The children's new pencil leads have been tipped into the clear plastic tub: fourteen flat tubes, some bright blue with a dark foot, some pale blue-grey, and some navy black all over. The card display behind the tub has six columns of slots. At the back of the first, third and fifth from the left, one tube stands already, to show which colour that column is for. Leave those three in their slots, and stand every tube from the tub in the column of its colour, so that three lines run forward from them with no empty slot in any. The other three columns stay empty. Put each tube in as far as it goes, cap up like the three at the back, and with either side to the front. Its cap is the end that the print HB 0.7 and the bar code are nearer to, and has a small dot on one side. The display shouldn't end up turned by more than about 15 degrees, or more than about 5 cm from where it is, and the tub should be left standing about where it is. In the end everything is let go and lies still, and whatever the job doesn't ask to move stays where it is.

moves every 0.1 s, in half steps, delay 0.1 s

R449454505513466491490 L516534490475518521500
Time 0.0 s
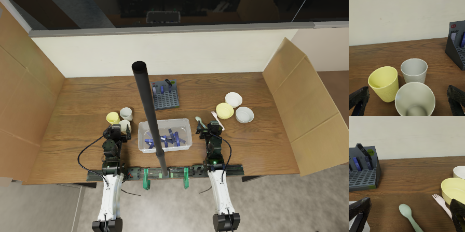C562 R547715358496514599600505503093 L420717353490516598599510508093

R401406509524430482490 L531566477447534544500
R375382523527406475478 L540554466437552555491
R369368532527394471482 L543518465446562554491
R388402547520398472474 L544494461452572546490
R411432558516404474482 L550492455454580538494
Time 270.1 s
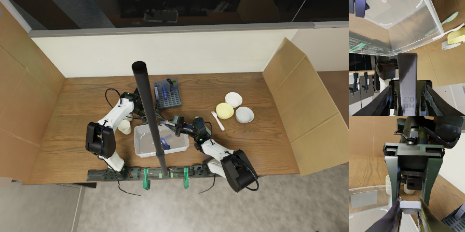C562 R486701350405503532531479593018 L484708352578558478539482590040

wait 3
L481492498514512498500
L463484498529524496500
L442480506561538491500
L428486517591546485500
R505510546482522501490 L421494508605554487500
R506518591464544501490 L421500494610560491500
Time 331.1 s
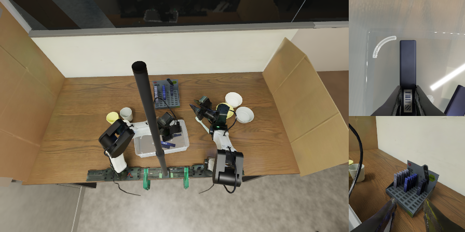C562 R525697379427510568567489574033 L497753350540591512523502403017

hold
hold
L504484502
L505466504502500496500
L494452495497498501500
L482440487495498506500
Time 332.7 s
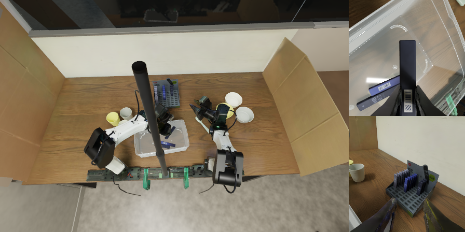C562 R525697379427510568567489574033 L493730345545589502581460458017

R478504485502492496500 L483426527451392473500
R457508469501486494500 L481426527450394475500
R428510442503474493505 L480426524448394474500
R407508424508466493505 L479428526447396476500
R402508408510462493506 L478428523446396475500
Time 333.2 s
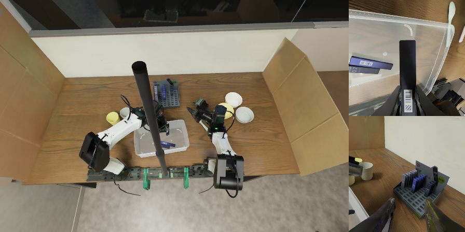C562 R520698375423511563562488578035 L490722347553585503581449529017

R404512403510460493500 L478428523444396474500
R416512401510462493505 L476428522448404474500
R426512404509464495500 L476430522452412475500
R443510418508470497500 L479436521468430479500
R456508433506476496500 L479442521480446482500
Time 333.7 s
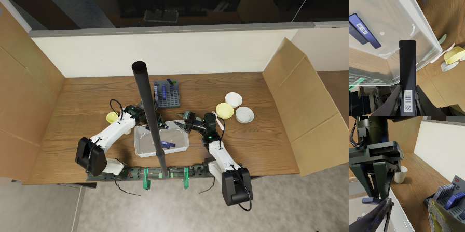C562 R499698353408510538536479591044 L487713348560580506537466586017

R474510461502486496500 L483452518492466488500
R487508481501492498500 L485462517499478493500
R494510493 L487468514504486495500
R495510496 L487470514508490497500
R495508496 L487470514511492496500
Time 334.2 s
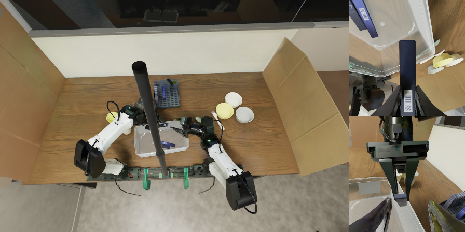C562 R496699347406510531528476593044 L486710349562578508521474594017

R495508496 L487470514511492496500
R495506496 L490474513510494498500
R495504497 L493484510507496499500
R496504498 L495496506
L496502505
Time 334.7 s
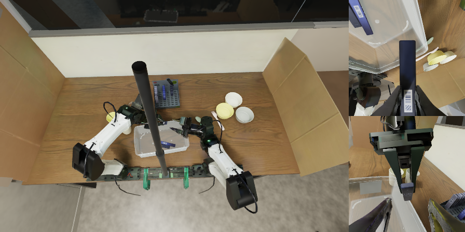C562 R495699346405510530528477593044 L485706350564576512518470594017

L497502503
hold
hold
hold
hold
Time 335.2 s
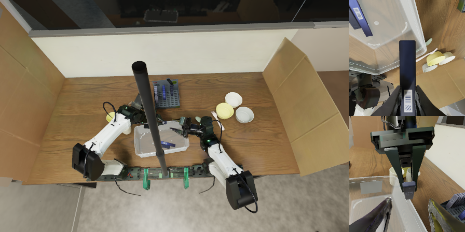C562 R495700346405510530527477593044 L484706351563576513517470594017

R486490502515488500500
R472482503529478500500
R465494510521476498500
R462502515512480497500
R465490514509486500500
R468484512506490501500
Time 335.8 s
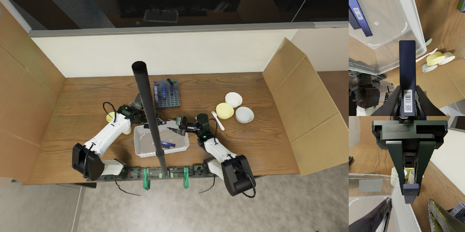C562 R490703348403510522518470594044 L484706351563576513517470594017

R474480508504494502500
R479478508505496503500
R487476509505498503500
R492474512505500503500
R495474511505500503500
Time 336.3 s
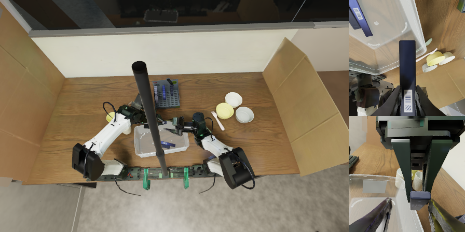C562 R486704347402511516512470595044 L484706351563576513517469594017

R495474511505500503500
R495476511505500503500
R495476511505500503500
R497482507504500502491
R498490504502500501491
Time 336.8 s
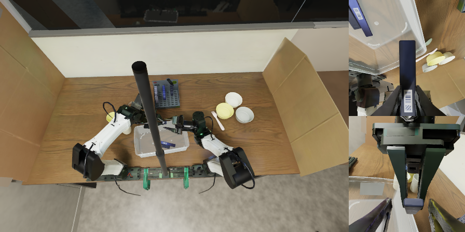C562 R485702348402509516513468594042 L484706351563576513517469594017

R499496502500500500482
R500500500500500500482
R500500500500500500482
R500500500500500500486
R500500500500500500487
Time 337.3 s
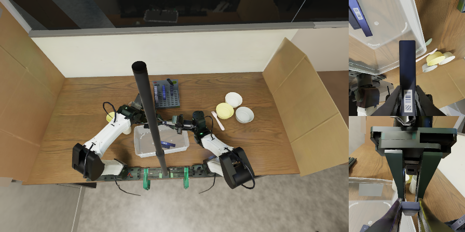C562 R485701349402509516513468594018 L484706351563576513517469594017

R500500500500500500492
R500500500500500500492
R500500500500500500492
hold
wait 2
L500502500499500502523
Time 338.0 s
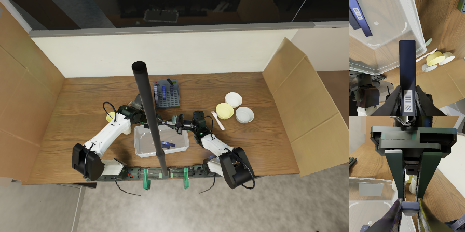C562 R485701349402509516513468594018 L484706351563576513517469594017

L500502500499500502523
L500502500500500500512
hold
hold
hold
